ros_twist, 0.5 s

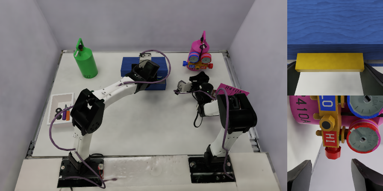R 455 -318 109, 98 4 -21, 21 -3 98, 47. L 438 0 138, 82 -2 -58, -2 -100 0, 70. Camera -173 20 939, 52 -1 -85, -2 -100 0

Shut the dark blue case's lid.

right_twist: {linear: {x: 0.000, y: 0.000, z: 0.000}, angular: {x: 0.00, y: 0.00, z: 0.00}}
right_gripper: {position: 0.047}
left_twist: {linear: {x: -0.004, y: -0.004, z: -0.033}, angular: {x: 0.00, y: 0.06, z: 0.01}}
left_gripper: {position: 0.065}
